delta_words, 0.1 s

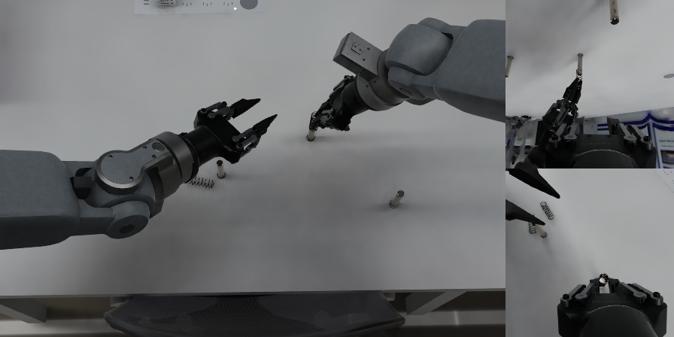R 110 931 468, -38 91 17, 40 0 92, 16. L 17 832 434, 65 43 62, -69 -1 72, 37. Camera 1011, 0 93 37, 100 0 0

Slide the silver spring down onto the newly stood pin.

R down 17 tipaway 0 close 7 L right 0 tipaway 0 close 1
